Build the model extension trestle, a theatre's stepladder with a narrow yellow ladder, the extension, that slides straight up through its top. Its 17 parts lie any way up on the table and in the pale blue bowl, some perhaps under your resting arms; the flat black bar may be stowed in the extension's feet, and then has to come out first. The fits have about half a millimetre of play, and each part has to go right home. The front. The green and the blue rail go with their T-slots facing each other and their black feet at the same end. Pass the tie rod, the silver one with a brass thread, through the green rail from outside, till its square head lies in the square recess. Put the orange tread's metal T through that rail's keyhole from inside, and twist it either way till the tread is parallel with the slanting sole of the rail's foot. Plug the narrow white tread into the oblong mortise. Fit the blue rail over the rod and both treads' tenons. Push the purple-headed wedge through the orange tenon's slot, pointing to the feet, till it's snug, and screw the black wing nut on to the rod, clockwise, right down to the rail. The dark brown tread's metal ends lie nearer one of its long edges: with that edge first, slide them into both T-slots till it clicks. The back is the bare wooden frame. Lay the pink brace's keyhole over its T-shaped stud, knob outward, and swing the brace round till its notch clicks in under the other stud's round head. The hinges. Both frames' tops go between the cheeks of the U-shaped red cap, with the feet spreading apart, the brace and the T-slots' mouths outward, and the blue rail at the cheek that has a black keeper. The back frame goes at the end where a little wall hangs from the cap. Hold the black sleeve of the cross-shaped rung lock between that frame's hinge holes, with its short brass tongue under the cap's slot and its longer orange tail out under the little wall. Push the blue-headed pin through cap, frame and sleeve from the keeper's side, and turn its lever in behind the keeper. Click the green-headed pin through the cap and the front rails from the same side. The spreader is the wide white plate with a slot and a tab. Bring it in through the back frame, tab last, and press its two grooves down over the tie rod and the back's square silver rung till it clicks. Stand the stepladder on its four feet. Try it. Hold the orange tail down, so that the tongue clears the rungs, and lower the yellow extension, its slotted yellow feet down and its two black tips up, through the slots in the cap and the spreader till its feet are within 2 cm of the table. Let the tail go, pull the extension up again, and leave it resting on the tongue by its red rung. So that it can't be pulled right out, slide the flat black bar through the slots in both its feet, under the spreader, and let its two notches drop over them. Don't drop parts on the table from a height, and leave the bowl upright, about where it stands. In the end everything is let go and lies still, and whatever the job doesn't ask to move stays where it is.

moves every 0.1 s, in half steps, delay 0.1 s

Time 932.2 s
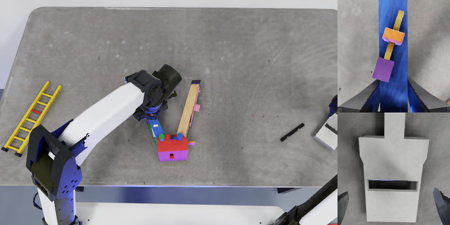C566 R639695327496600497573501431087 L482683334488596527592501538026

R516496512504500491500
R516498512504500491500
R516498512504500493500
R516496512506500492500
R516496512504500491500
R516496512504500491500
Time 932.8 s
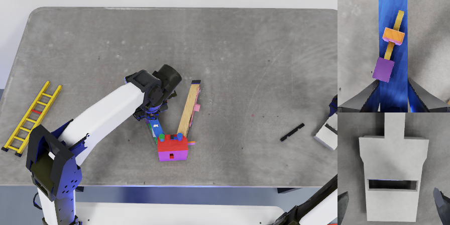C566 R639695327496600497573501431087 L482683334488595527592501538026

R518496514506500490500
R516496514506500492500
R516496514504500491500
R516494512504500491500
R516494512504500491500
R516496512504500493500
R516496514504500493500
R516496514506500490500
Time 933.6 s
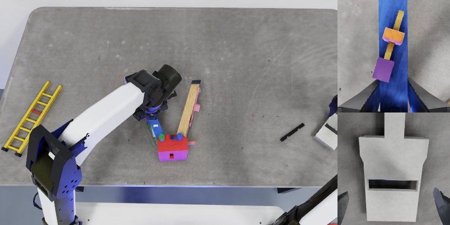C566 R639695327496600497573501431087 L482683334488595527592501538026

R516496512504500491500
R516496512504500491500
R516494514506500490500
R516496514506500492500
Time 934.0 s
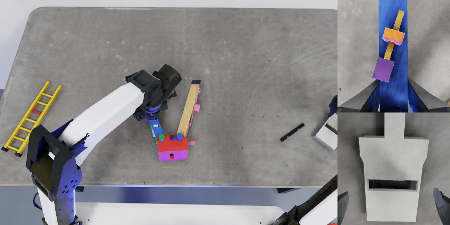C566 R639695327496600497573501431087 L482683334488595527592501538026

R516496514504500493500
R519514516504500491500 L502500499
R521528515504500491500 L504500501500502500490
R519528516504500491500 L504498501
R519524516506500490500 L506498500
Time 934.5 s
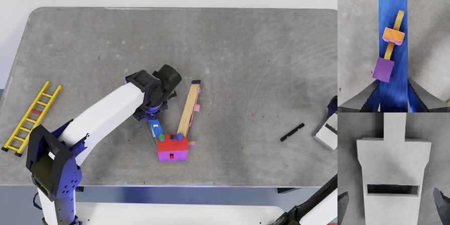C566 R639699327496600497573501431087 L482683334488595527592501538026

R519520516506500490500 L508500500
R519520516506500490500 L508500500
R519516516504500493500 L509500502499504498490
R519514516504500493500 L509500502
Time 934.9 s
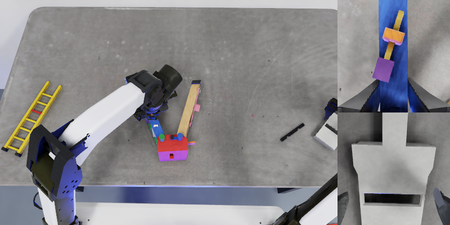C566 R639703327496600497573501432087 L482683334487595527592502538026

R518512514504500491500 L511500501
R519512516506500490500 L511500501
R516514514506500490500 L513500501
R516510514504500493500 L511500501
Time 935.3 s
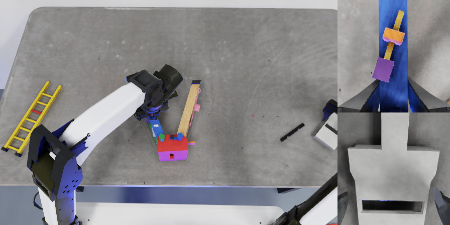C566 R639705327496600498573501432087 L483683334487595527593502537026

R516504514504500493500 L511500501
R516500514504500491500 L510500499
R516498514506500490460 L510500499
R516498514506500490460 L511500501
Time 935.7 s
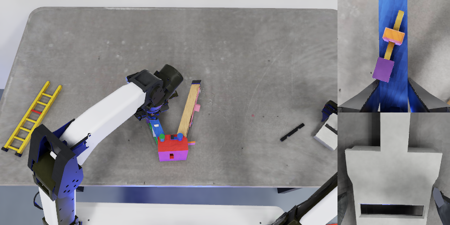C566 R639707327496600497573501432075 L483683334487595527593502537026

R516496514504500491460 L510500499
R516494514504500491460 L510500499
R516494514504500493460 L511500501
R516496514504500493460 L510500499
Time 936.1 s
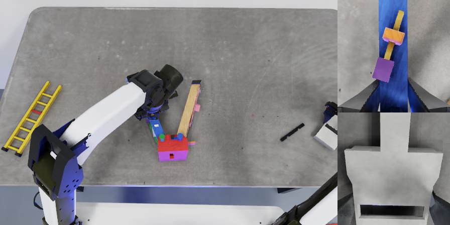C566 R639706327496600497573501432072 L483683334487595527593502537026

R516496514506500490490 L510500499
R516496514506500490490 L510500499
R516496514504500491490 L511500501
R518496514504500491490 L510500499
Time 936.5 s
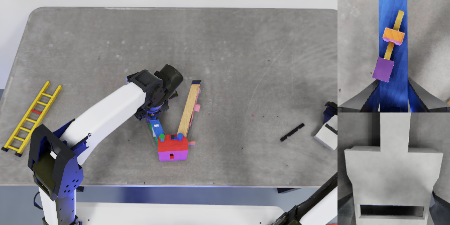C566 R639707327496600497573501432072 L483683335487595528593502537026

R516494514504500491490 L508500500
R516496514504500493490 L508500500
R516496514504500491490 L508500500
R516496514506500490490 L508500500
R516496514506500490490 L508500500
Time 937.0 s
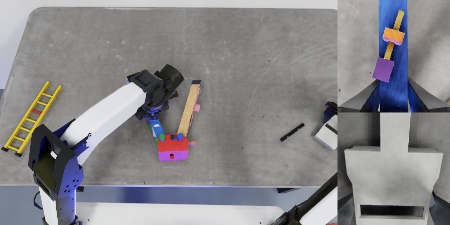C566 R639707327496600497573501432072 L483683335487595528593502537026

R516496514506500490490 L508500500
R516496514504500493490 L508500500
R517496516504500493490 L506500500
R516494514504500491490 L506500500
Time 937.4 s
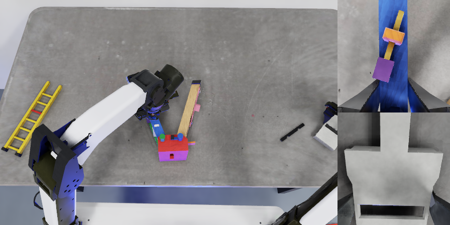C566 R639707327496600497573501432072 L483683335487595528593502537026

R516496514504500491490 L506500500
R516496514504500491490 L506500500
R516496514506500490490 L506500498
R516496514506500490490 L506500498
R516494514504500491490 L506500500
R516496514504500493490 L506500498
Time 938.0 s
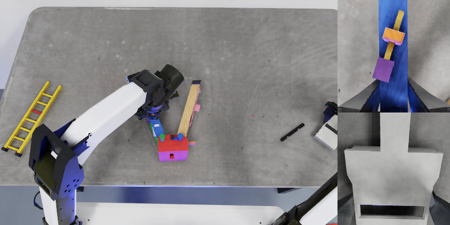C566 R639707327496600498573501432072 L483683335487595528593502536026

R516496514504500493490 L506500498
R516496514504500491490 L506500498
R516496514504500491490 L506500498
R516496514506500490490 L506500498
R516496514506500490490 L506500498
R516494514504500491490 L506500498
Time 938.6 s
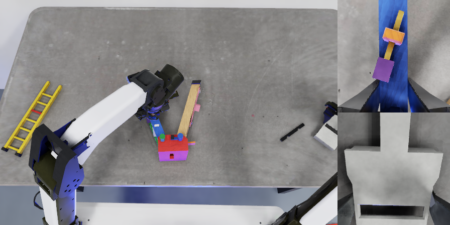C566 R639707327496600498573501432072 L483683335487595528593502536026

R516496514504500493490 L504500499
R516496514504500493490
R516496514504500491490
R516496514504500491490
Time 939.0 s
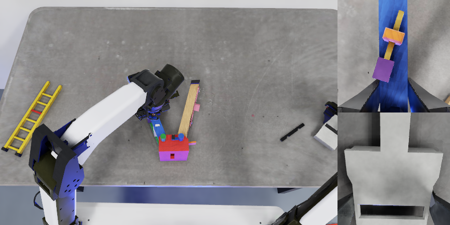C566 R639706327496600497573501432072 L484683335488595528593501536026

R516496514506500490490
R514474515506500490490 L499502498
R515452517506500492490 L498502499
R489436534514504492490 L498502499500502500521
R464434551520506490490 L496502499500502500521
R435444574529506494490 L497474490500500500517
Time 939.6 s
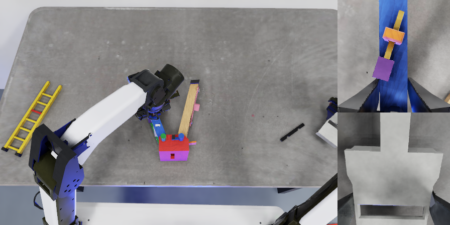C566 R635697331497600502572503431072 L485683335490595529593499536043

R425452583534508497490 L499450480
R422458586537508500490 L503428474
R421456588537508500490 L507422471501498502500
R418458587538508504490 L520432484512486492518
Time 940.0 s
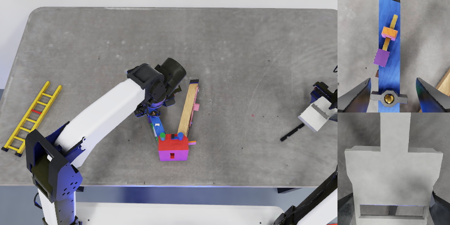C566 R618691342494598519569518430072 L487671333491595530593497537045

R415456584540508508490 L535440501522476481518
R412454580538508510490 L547460518528470474525
R410452579537506513490 L551478527531470469516
R405450576535504515490 L550490532532468466518
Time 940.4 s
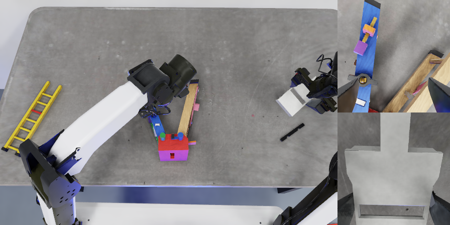C566 R599685353486592536565536433072 L496662335500589545584475549076

R404446572534502518490 L552494529529468463511
R400442567533500520490 L549492528529470461506
R399442563533500522490 L546490525526472460500
R397440556530498525490 L543486521526472458500
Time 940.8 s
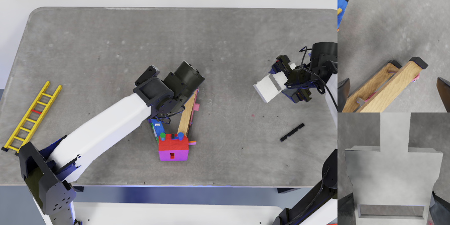C566 R576677362470582549558556441072 L507660341513576563561444556087

R396436552528498525490 L542486517523472456500
R394432546528496527490 L539484512521472455500
R391430543526494528490 L536482509520474453500
R391428534525494528490 L531478506518476452500
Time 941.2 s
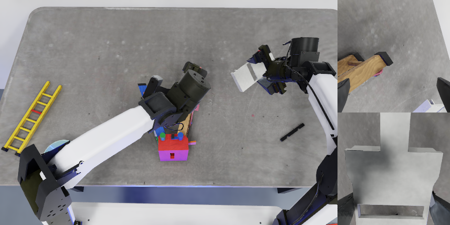C566 R555669366454571554548571448072 L515657343522562576531422554087

R392424528523492529490 L528476503518478452500
R395422519520492528490 L525476499515480450500
R399422511520492526490 L522474498515480448500
R424430502518494520490 L522472498512482447500
